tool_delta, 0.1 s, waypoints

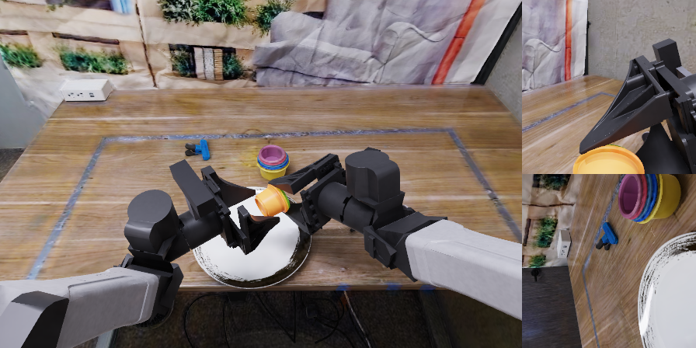R 26 461 389, -54 39 75, 31 92 -24, 56. L -7 464 364, 83 -3 56, 56 -2 -83, 74. Camera 626, -1 72 70, 100 2 0

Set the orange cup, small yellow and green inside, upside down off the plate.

R494501499499499499492 L500501500500501500500
